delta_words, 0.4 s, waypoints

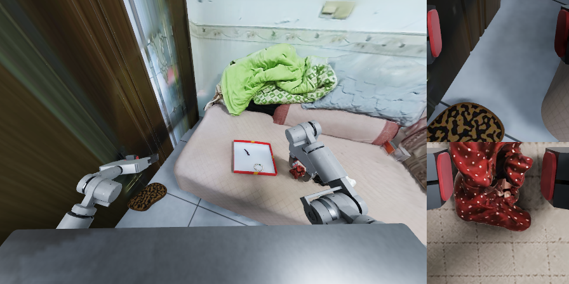R 543 780 497, 34 93 15, 38 1 -93, 87. L -429 741 574, -2 66 76, 100 -3 5, 106. Base. Camera 805, 0 72 69, 100 0 0

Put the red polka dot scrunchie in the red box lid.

R right 6 down 2 tipaway 0 close 27 L right 0 tipaway 0 B500500500
